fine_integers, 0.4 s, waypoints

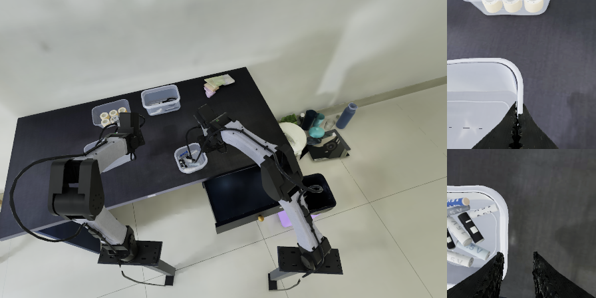R 398 60 82, 26 25 -93, 45 -89 -12, 28. L 413 392 99, 53 45 -72, 51 -85 -16, 1. Camera -122 -30 900, 53 3 -85, 4 -100 -1
39761,6050,8197,-28384,-6480,-4601,2819,41277,39162,9927,-25667,-6215,-9463,137

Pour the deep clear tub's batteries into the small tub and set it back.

39837,6219,8393,-28291,-6477,-4686,2752,41229,39230,9986,-25600,-6188,-9428,0
